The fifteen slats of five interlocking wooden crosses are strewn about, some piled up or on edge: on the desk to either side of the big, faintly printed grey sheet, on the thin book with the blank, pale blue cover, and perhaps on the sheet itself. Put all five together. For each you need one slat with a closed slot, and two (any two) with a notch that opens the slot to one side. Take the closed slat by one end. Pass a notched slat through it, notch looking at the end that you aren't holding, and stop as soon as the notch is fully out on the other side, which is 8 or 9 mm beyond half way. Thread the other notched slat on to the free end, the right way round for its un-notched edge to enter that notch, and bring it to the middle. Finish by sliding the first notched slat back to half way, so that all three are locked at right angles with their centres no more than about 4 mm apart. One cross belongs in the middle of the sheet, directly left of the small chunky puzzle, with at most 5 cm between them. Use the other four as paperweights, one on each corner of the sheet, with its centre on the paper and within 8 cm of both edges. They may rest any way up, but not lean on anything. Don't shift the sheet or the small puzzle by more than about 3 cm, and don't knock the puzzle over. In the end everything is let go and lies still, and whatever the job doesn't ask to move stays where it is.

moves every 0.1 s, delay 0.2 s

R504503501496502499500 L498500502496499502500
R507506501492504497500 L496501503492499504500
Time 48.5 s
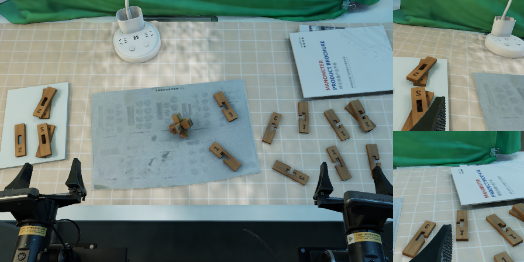C567 R578671300509518598600500491100 L424673302497517598599488505100

R514511502484506496500 L492501508485498507500
R518514503477508494500 L489500512480497508500
R522518504472508495500 L485502519476498509500
R525520504469508494500 L482505523473499510500
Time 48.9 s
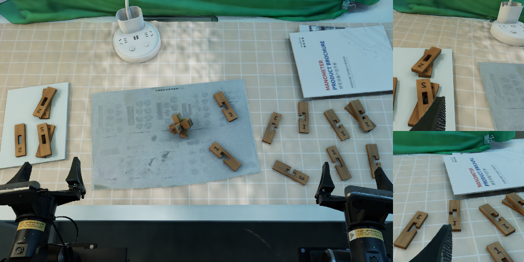C567 R581675301514532594599497486100 L423675304494531595600495508100

R529521504469505495460 L480508528472501509460
R521514502479502497460 L484506521481502505460
R520514503480499499460 L484508523482504502460
R522517504479497502479 L479512530480507501477
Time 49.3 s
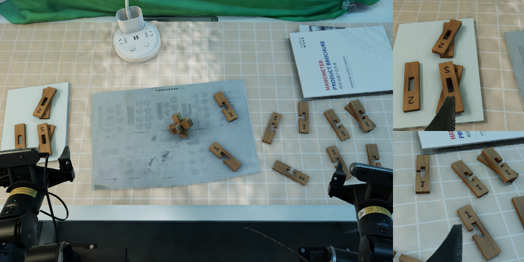C567 R590681301525559577597485480066 L416677312487557581599509509068

R527520504477496503492 L473514539477510501490
R530521503479494505500 L468517544479513500500
R532522502480492508500 L465521546481516498500
R532523501484490509500 L464523545485518495500
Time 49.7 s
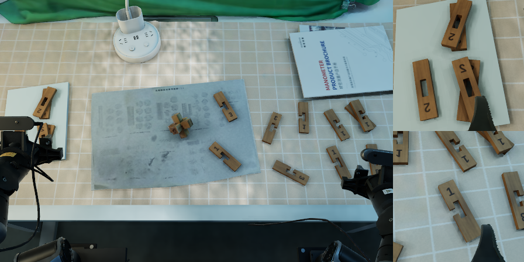C567 R598687301521577560598485485045 L408682323492575566599512497045

R533523501487489510500 L464525544489520493500
R527526504492490509500 L472526539494517493500
R520529508496491508500 L481529535497514494500
R511528509498494506500 L492528527499508495500
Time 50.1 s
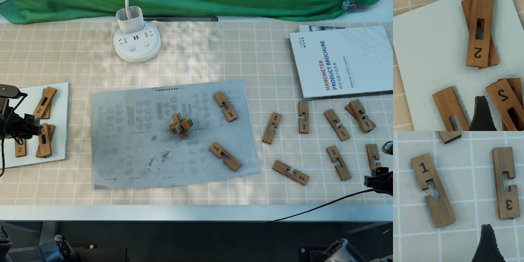C567 R609695302506588548600495497045 L395692337508585552597506476045

R507526510499497503500 L499525521500504497500
R505516506 L501515513
R503509504 L500506508
R499504501 L501500506
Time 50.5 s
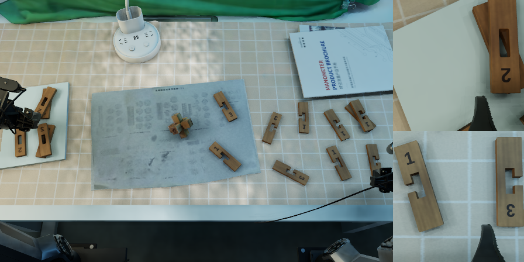C567 R612703304500588547600499501045 L393701343515586549595501469045

R498504501 L501498506
R497503500 L502498505
R497503500 L502498505
R497503500 L501499504
